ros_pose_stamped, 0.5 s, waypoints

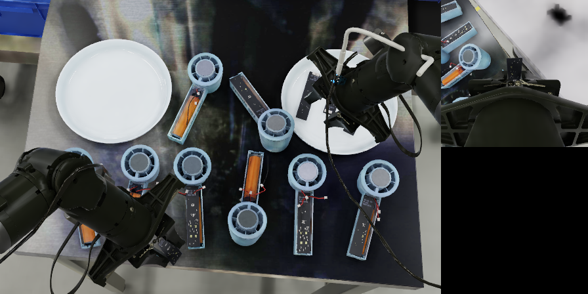R 333 -155 91, 13 35 -93, 68 65 34, 35. L 109 80 118, -19 -47 -86, -76 62 -17, 19. Camera -20 13 859, 35 -1 -94, 0 -100 1
right_pose: {position: {x: 0.3328, y: -0.1546, z: 0.0908}, orientation: {x: -0.373, y: -0.908, z: -0.191, w: 0.004}}
right_gripper: {position: 0.0350}
left_pose: {position: {x: 0.1091, y: 0.0799, z: 0.1181}, orientation: {x: 0.393, y: -0.880, z: 0.183, w: 0.192}}
left_gripper: {position: 0.0189}

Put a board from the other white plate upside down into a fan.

right_pose: {position: {x: 0.3945, y: -0.2422, z: 0.0561}, orientation: {x: -0.234, y: -0.958, z: 0.038, w: -0.159}}
right_gripper: {position: 0.0357}
left_pose: {position: {x: 0.1398, y: 0.1839, z: 0.0847}, orientation: {x: 0.202, y: -0.965, z: 0.014, w: -0.164}}
left_gripper: {position: 0.0148}
